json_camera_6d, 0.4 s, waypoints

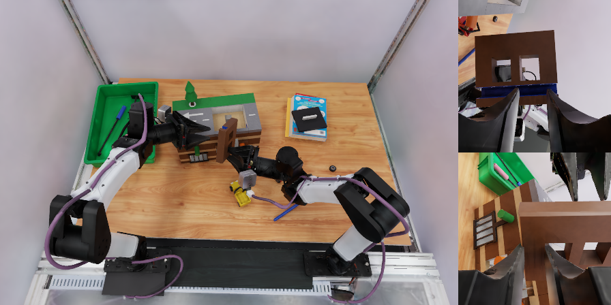R -1 6 899, -97 -18 13, 9 -85 -51, 22. L -71 -59 860, 84 -21 50, 13 -81 -58, 27. Camera 960, 0 -51 -86
{"right": {"position": [-0.001, 0.006, 0.899], "rotation": [-0.205, 0.489, -0.848, 0.089, -0.853, -0.514], "gripper": 0.022}, "left": {"position": [-0.071, -0.059, 0.860], "rotation": [-0.522, -0.551, 0.650, 0.135, -0.807, -0.575], "gripper": 0.027}}

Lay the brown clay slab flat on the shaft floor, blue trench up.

{"right": {"position": [-0.007, -0.006, 0.873], "rotation": [-0.152, 0.566, -0.810, 0.131, -0.801, -0.584], "gripper": 0.000}, "left": {"position": [-0.070, -0.058, 0.859], "rotation": [-0.514, -0.554, 0.655, 0.134, -0.806, -0.576], "gripper": 0.026}}
